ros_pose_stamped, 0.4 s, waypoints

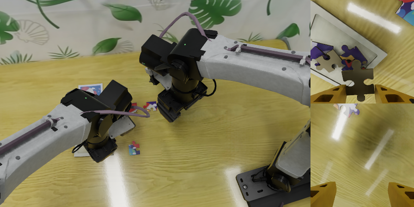R 231 -114 105, -1 0 -100, 43 -90 -1, 55. L 203 116 57, 6 13 -99, -92 -38 -11, 29. Camera -14 23 753, 38 -11 -92, -28 -96 0
right_pose: {position: {x: 0.2312, y: -0.1144, z: 0.1046}, orientation: {x: -0.976, y: -0.219, z: 0.006, w: 0.003}}
right_gripper: {position: 0.0552}
left_pose: {position: {x: 0.2030, y: 0.1161, z: 0.0567}, orientation: {x: -0.832, y: 0.551, z: 0.010, w: 0.073}}
left_gripper: {position: 0.0291}

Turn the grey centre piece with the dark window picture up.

right_pose: {position: {x: 0.2314, y: -0.1138, z: 0.1048}, orientation: {x: -0.975, y: -0.220, z: 0.005, w: 0.002}}
right_gripper: {position: 0.0561}
left_pose: {position: {x: 0.2076, y: 0.1084, z: 0.0700}, orientation: {x: -0.831, y: 0.552, z: -0.015, w: 0.066}}
left_gripper: {position: 0.0261}
